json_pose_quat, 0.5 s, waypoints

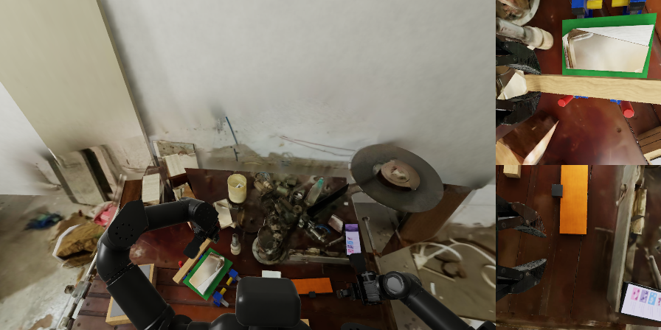R 261 -366 74, 20 3 -98, 14 -99 -1, 39. L 435 235 151, 25 10 -96, 41 89 20, 31. Camera -92 34 1226, 68 4 -74, 7 -100 1
{"right": {"position": [0.261, -0.366, 0.074], "rotation": [0.010, -0.993, -0.069, -0.100], "gripper": 0.039}, "left": {"position": [0.435, 0.235, 0.151], "rotation": [0.114, 0.219, 0.966, 0.075], "gripper": 0.031}}

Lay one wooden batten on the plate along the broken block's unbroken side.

{"right": {"gripper": 0.040}, "left": {"position": [0.434, 0.228, 0.109], "rotation": [0.156, 0.241, 0.951, 0.114], "gripper": 0.000}}
